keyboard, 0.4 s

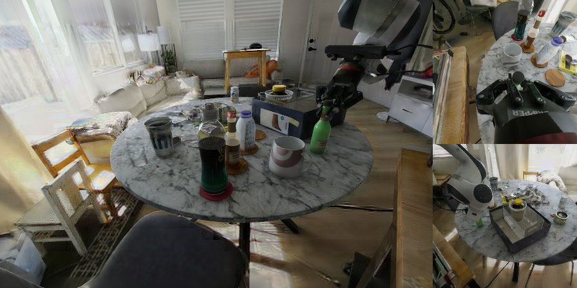R 319 213 558, -58 69 -42, -58 0 81, 25. Camera 352, -3 47 88, 100 5 0

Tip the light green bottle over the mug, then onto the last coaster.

> d2 r51 w1 x24
